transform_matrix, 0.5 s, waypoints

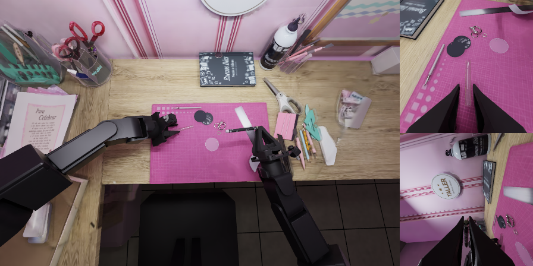R 470 -248 132, 97 23 2, -2 17 -98, 9. L 501 22 25, 18 -68 -71, -97 -26 0, 25. Camera 368 -53 613, 19 -2 -98, -1 -100 2
right matrix: 0.235 -0.020 0.972 0.470 -0.957 0.172 0.234 -0.248 -0.172 -0.985 0.022 0.132; gripper: 0.009
left matrix: 0.184 -0.966 0.184 0.501 -0.687 -0.260 -0.678 0.022 0.703 -0.002 -0.712 0.025; gripper: 0.025

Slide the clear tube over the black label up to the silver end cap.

right matrix: 0.235 -0.020 0.972 0.470 -0.957 0.173 0.234 -0.248 -0.173 -0.985 0.021 0.132; gripper: 0.000
left matrix: 0.188 -0.967 0.174 0.500 -0.689 -0.256 -0.678 0.020 0.700 0.007 -0.714 0.019; gripper: 0.026
